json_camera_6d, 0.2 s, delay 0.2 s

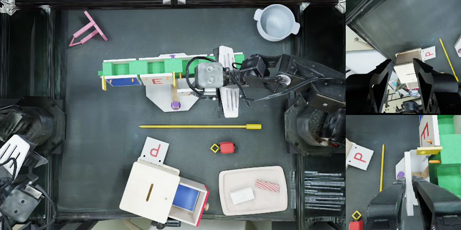R 52 -61 599, -69 8 72, -6 -100 5, 7. L -308 123 566, 23 19 95, 55 -84 3, 32. Camera 862, -1 -4 -100
{"right": {"position": [0.052, -0.061, 0.599], "rotation": [-0.722, 0.007, -0.692, -0.059, -0.997, 0.051], "gripper": 0.007}, "left": {"position": [-0.308, 0.123, 0.566], "rotation": [-0.804, -0.514, 0.299, 0.546, -0.837, 0.032], "gripper": 0.032}}

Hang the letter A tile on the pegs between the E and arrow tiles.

{"right": {"position": [0.052, -0.070, 0.600], "rotation": [-0.722, 0.005, -0.692, -0.050, -0.998, 0.045], "gripper": 0.000}, "left": {"position": [-0.308, 0.123, 0.566], "rotation": [-0.805, -0.514, 0.297, 0.547, -0.837, 0.032], "gripper": 0.032}}
